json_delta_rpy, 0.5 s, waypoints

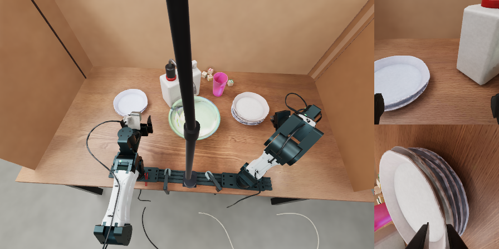R 321 -414 112, 67 21 -71, -68 -23 -70, 16. L 237 258 168, 98 3 -18, 2 -100 -1, 93. Camera -187 6 878, 49 3 -87, 7 -100 1

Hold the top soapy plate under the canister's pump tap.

{"right": {"position": {"x": -6.6, "y": 5.6, "z": -26.6}, "rotation": {"roll": 0.9, "pitch": 1.5, "yaw": -0.9}}, "left": {"position": {"x": 0.0, "y": 0.0, "z": 0.1}}}
